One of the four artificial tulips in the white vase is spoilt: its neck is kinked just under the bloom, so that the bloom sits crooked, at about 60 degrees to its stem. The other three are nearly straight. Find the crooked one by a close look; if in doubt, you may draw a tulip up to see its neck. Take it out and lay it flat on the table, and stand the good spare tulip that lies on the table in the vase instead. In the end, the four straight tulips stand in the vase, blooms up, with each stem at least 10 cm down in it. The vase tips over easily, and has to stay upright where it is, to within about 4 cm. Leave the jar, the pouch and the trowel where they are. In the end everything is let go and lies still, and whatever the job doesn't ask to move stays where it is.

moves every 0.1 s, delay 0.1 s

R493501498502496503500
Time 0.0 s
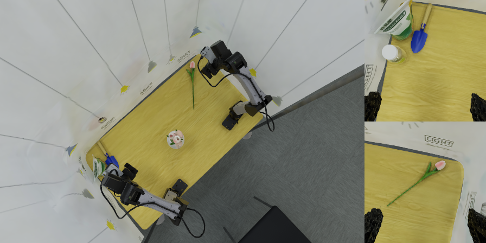C580 R536803381462588528560501580094 L428806240464589528561500579094

R486501496504493506500
R476501492507487510500
R467496488510482515500
R462490485512479519494
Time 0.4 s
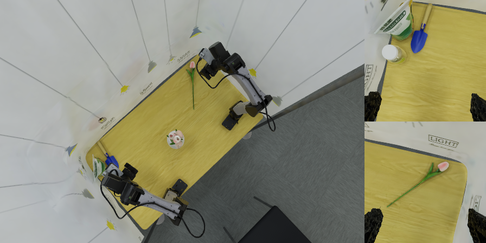C580 R533807379459588526556501583094 L428806240464589528561500579094

R460487485513478521494
R458485484514477522494
R458484482514477523500
R459482480514477523500
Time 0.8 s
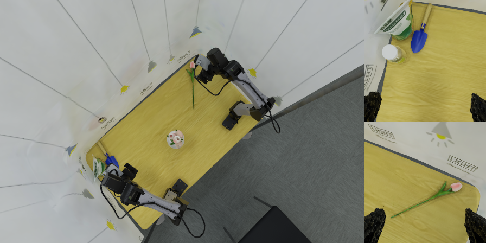C580 R524809374443578524539501592087 L428806240464589528561500579094

R461479478515477523500
R463477476515476523495
R464477475515476524495
R467476473515476524495
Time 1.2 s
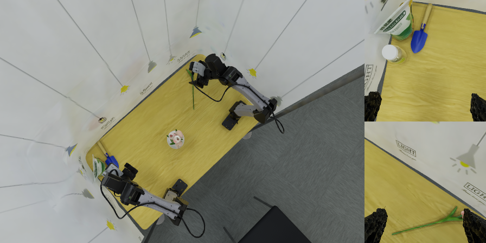C580 R514809367427566517520497598083 L428806240464589528561500579094

R469476470515476524500
R472474468515476524500
R474473466515476525500
R477473465515476525495
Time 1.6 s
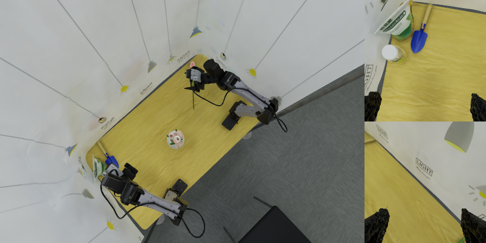C580 R507808359415552506501489599080 L428806240464589528561500579094

R480473463515476525495
R483473462515476525495
R486473461515476525500
R489474460515476525500
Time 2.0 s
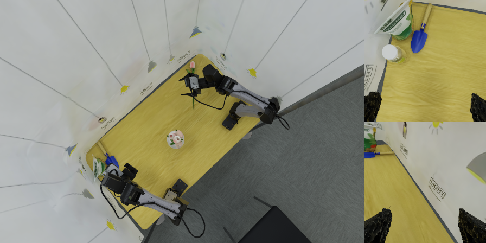C580 R501808350407537491483479596074 L428806240464589528561500579094

R492475459515476525500
R495477458515476526495
R498477458515476526495
R502479458515477526495
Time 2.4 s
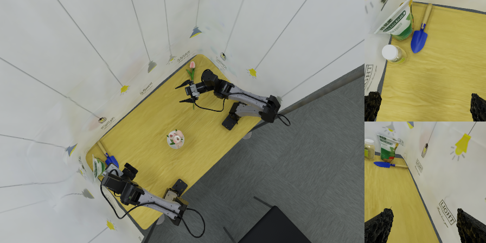C580 R498807339406523474468466588070 L428806240464589528561500579094

R504480458515477526500
R506484459515477525500
R508487459514476524500
R510492460514476523495
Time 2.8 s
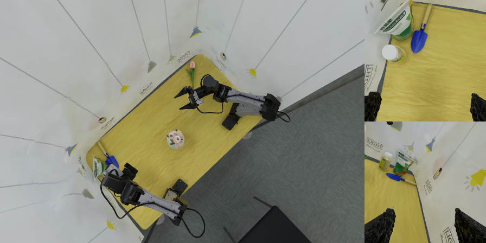C580 R498806328410509457459450576066 L428806240464589528561500579094

R512495461514477523495
R515497462514477523495
R516498464513478523500
R515497473510483519500
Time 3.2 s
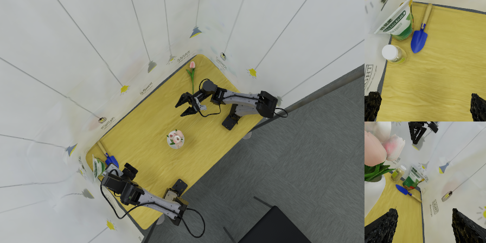C580 R500808317421500439453435561060 L428806240464589528561500579094

R515497477509485517500
R514497480508487516500
R513501480508487514500
R512503482507488511500
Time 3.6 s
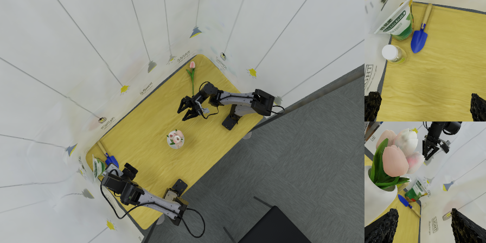C580 R503808311430494428455425549060 L428806240464589528561500579094

R511501486506491509500
R510501488505493508495
R509504489504493507495
R508506489504493506500
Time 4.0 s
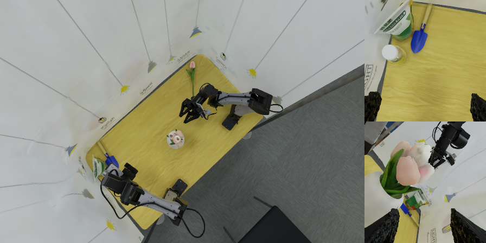C580 R505809308437493423458420542057 L428806240464589528561500579094

R508507489504493505500
R508505490503494505500
R506504493503495504500
R504504495502497502500
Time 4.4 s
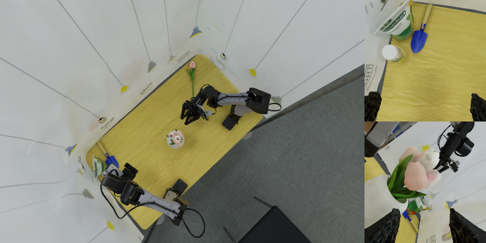C580 R506810305442492419459417537055 L428806240464589528561500579094

R504502497
R503502497
R503502497
R503502497
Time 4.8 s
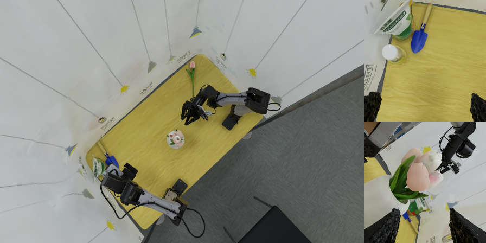C580 R507810305443492419460416536055 L428806240464589528561500579094

R503502497
R503502497
R503502498
R502501498
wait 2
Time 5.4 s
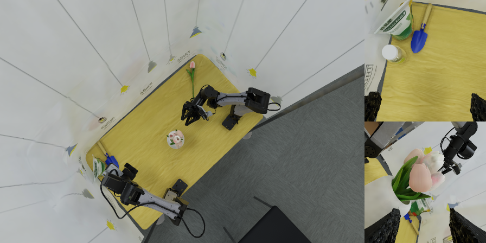C580 R507811305443493418460416535055 L428806240464589528561500579094

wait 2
R499499494500497501500
R497498488500495501500
R494497479501492502500
R490495475501491503500
R490492483501494504500
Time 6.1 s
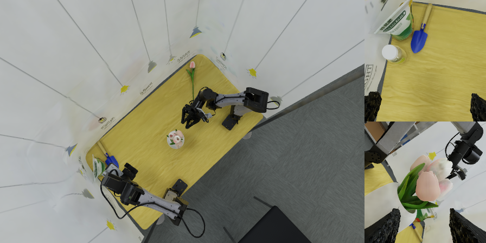C580 R507812299449493414457416532055 L428806240464589528561500579094

R488491486501497504500
R488490488501499504500
R487490489501500504500
R484494491
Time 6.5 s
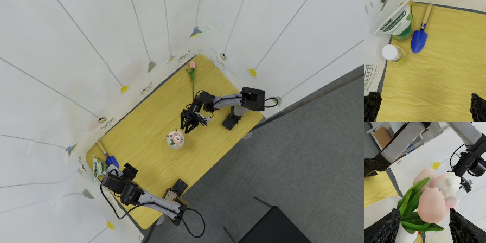C580 R507811293457493410458413527055 L428806240464589528561500579094

R482497494499504499500
R481498495499505497500
R481497496499505497500
R482497499499506498500
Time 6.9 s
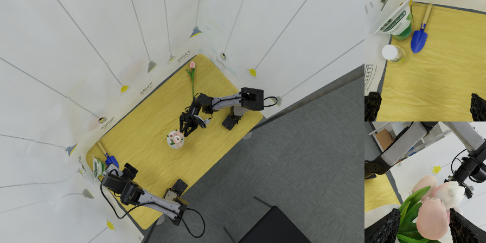C580 R506810289459493409459412526055 L428806240464589528561500579094

R483497499499505498500
R482498499498505497500
R482497497498505497500
R483497499499505498500
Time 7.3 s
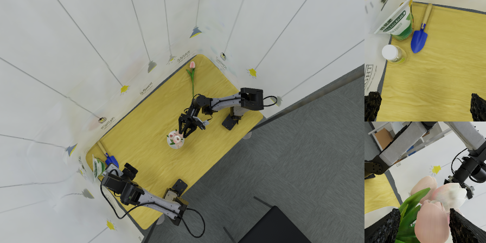C580 R505810287458493409459413526055 L428806240464589528561500579094

R485496501499505498500
R486497503499505498500
R487497503499505498500
R487497503499505498500
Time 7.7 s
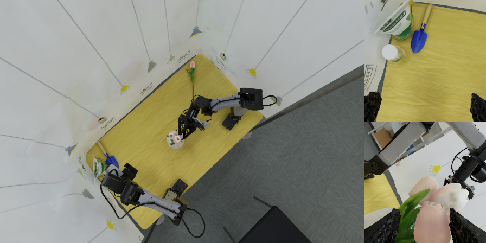C580 R504810286458493410459413526055 L428806240464589528561500579094

R487497503499504498500
R488497503499504498500
R488497503499504498500
R488497503499504498500
R488497503499504498500
R488497503499504498500
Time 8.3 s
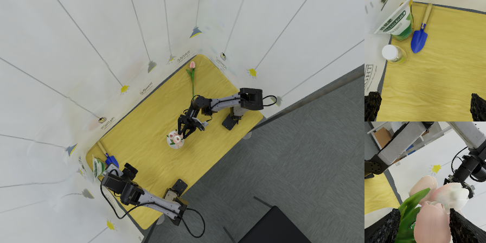C580 R504810286457493410459413527055 L428806240464589528561500579094

R490497503499504499500
R493499502499503499500
R496500501
R497500501
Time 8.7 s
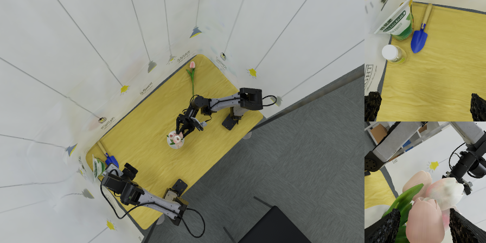C580 R501809287455492411459413528055 L428806240464589528561500579094

hold
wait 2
R499499500500500499495
R499499500500500500495
R500500500500500500490
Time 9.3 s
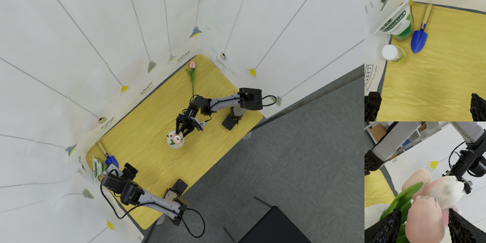C580 R501809287454492411459414529052 L428806240464589528561500579094

R500500500500500500490
R500500500500500500490
R500500500500500500490
R500500500500500500490
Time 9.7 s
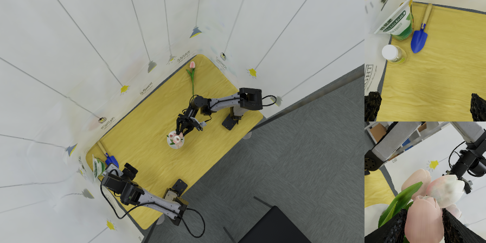C580 R501809287454492411459414529038 L428806240464589528561500579094

R500500500500500500490
R500500500500500500490
R500500500500500500495
R500500500500500500495
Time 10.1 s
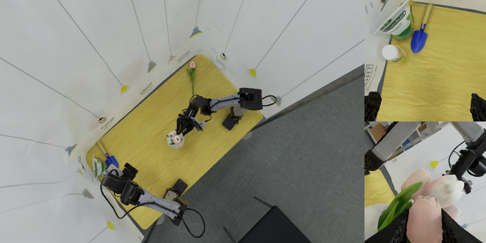C580 R501809287454492411459414529033 L428806240464589528561500579094

R501495501500500500495
R502490501500500500505
R504482502
R506474503
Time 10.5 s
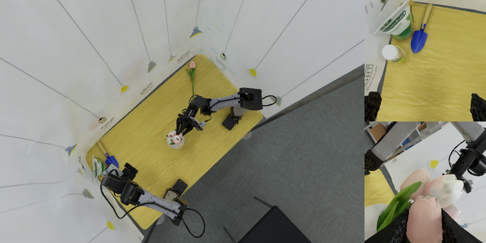C580 R500809287454493412458414529033 L428806240464589528561500579094

R508468504
R509466504
R509467504500498500500
R509466505501496499500
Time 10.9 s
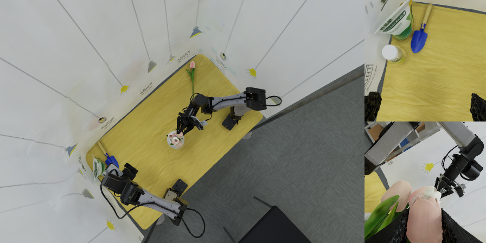C580 R501800287454492412459413529033 L428806240464589528561500579094

R510463504501495499500
R512462503501493499500
R514461502501493499500
R515460502501493499500
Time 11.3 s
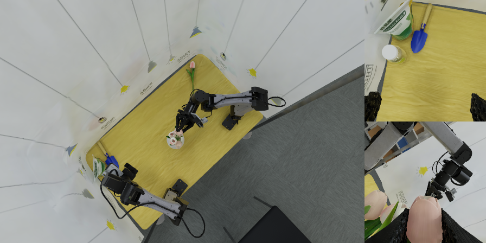C580 R501788288456492411460413528033 L428806240464589528561500579094

R516455503501494498500
R518451504500495498500
R518448504500496498500
R519449504500497498500
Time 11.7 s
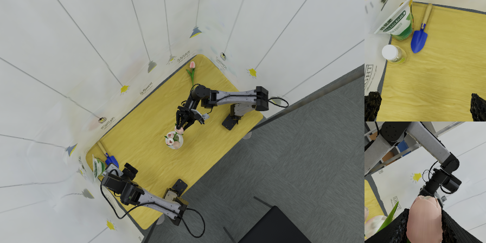C580 R502774289459492409460412526033 L428806240464589528561500579094

R518449504500497497500
R517451505500497496500
R515453505500497495500
R511458505500497493500
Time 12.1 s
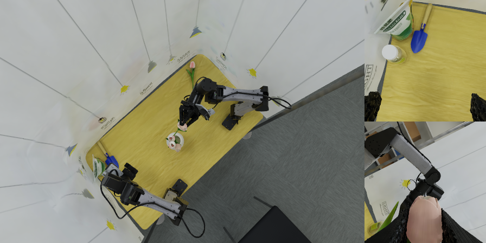C580 R506754290459490409464410526033 L428806240464589528561500579094

R506468505500497491500
R504477505500497490500
R503492503500497490500
R502502502500497491500
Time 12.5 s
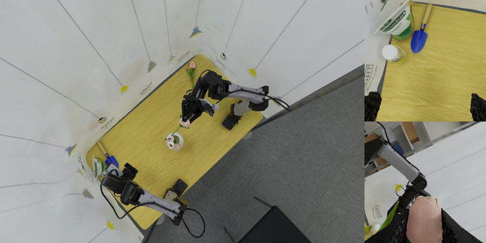C580 R508739292459490409464410526033 L428806240464589528561500579094

R502508501500497492500
R502508501500497494500
R503505501500498496500
R504504501500498497500
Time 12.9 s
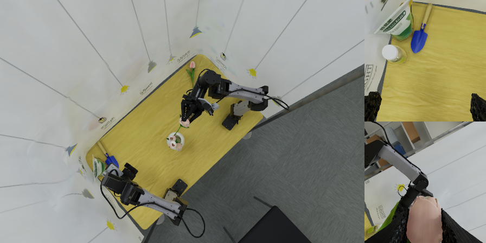C580 R508739292459492409460412526033 L428806240464589528561500579094

R504504501500498497500
R504504501500498497500
R504504501500498497500
R504504501500498497500
R504504501500498497500
R503503501500498497500
R503503500
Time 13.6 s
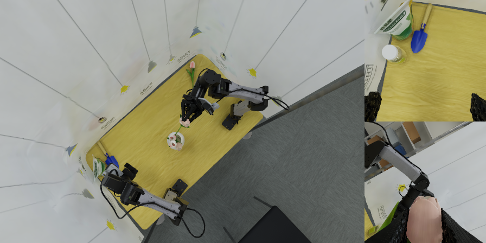C580 R508740292460492409459413525033 L428806240464589528561500579094

R502502500
R501502500
hold
hold
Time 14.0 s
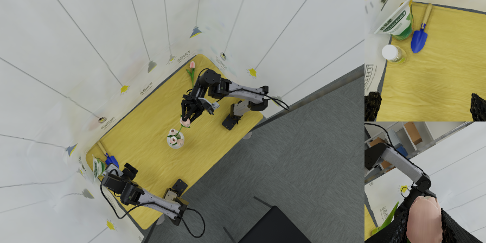C580 R508740292461493408457413525033 L428806240464589528561500579094

hold
hold
R511497509
R522493517
R526499523500503497500
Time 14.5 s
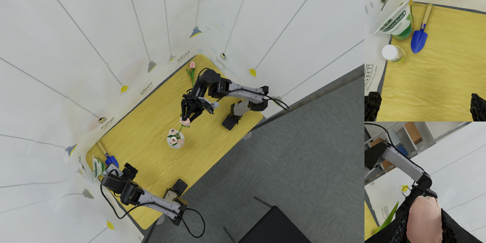C580 R508741294460494409455415526033 L428806240464589528561500579094

R528504522501504496500
R516518516502505492500
R501531514501507486500
R492534509501506486500
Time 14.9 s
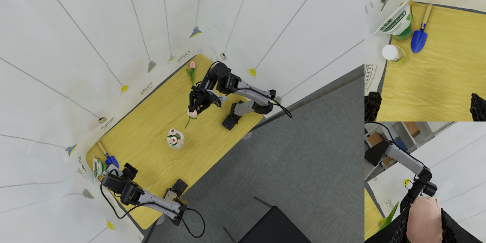C580 R516742302453496412453417529033 L428806240464589528561500579094

R487539511501509484500
R484542514501512484500
R485537514502512487500
R484540515503513486500
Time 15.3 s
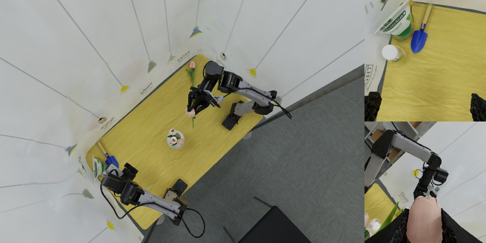C580 R513753305448504415440427533033 L428806240464589528561500579094

R485540515503513486500
R487535513503511488500
R486538515504512486500
R487538515504513486500
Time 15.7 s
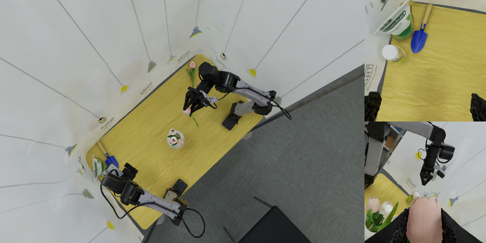C580 R509764308440514421433437540033 L428806240464589528561500579094

R488534514504511488500
R486539515504511487500
R486538516504512487500
R487534514504510488500
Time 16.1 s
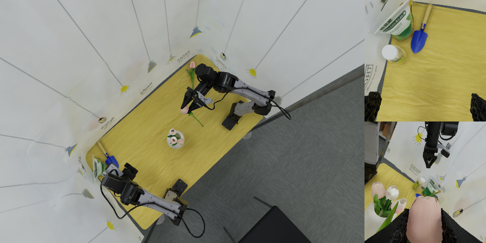C580 R506774312435524428429448547033 L428806240464589528561500579094

R486536516504511487500
R485538517504512486500
R486536515503510487500
R484539516502511484500
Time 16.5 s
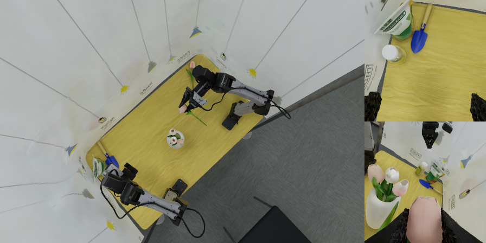C580 R503784316432535436428456553033 L428806240464589528561500579094

R483540516502512483500
R486535513502510486500
R486538514502510485500
R486540515502511484500
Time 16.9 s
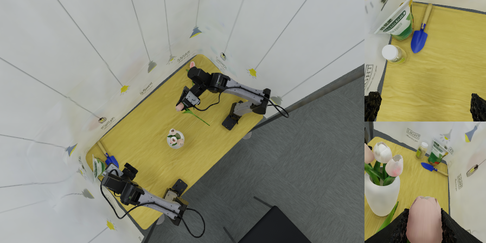C580 R500795321431547444428467561033 L428806240464589528561500579094

R487535512502509486500
R486538512502510484500
R486540512502511484500
R487534510501509486500
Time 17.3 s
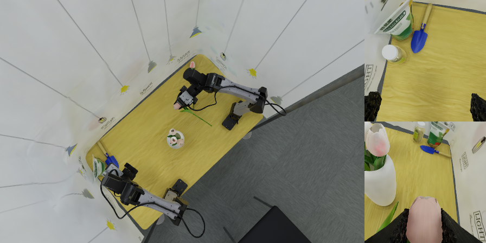C580 R497805325434558452430478568033 L428806240464589528561500579094

R487538512501510485500
R485539513502511484500
R487534510502509487500
R487537511502509485500
